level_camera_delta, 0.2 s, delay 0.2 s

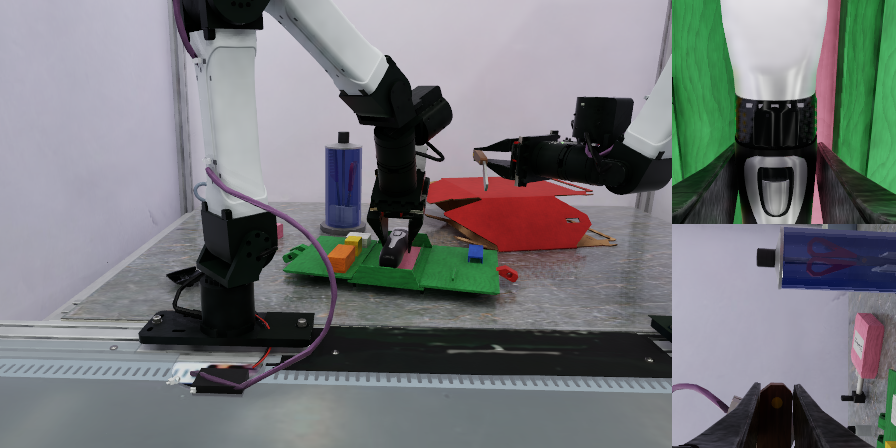R 257 115 877, -53 0 85, 0 100 0, 15. L 100 244 782, 14 86 49, 96 -1 -27, 34. Camera 300, 0 26 96, 100 0 0

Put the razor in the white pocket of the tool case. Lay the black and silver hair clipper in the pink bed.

R500500500500500500485 L498512500499499501466
